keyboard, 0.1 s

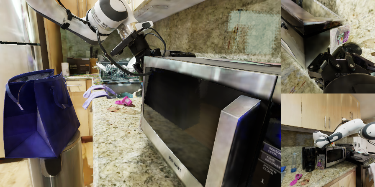R 66 100 608, 54 83 -15, -63 51 58, 50. Camera 307, 1 27 96, 100 -4 0

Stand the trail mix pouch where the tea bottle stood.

> d5 f6 s2 x1
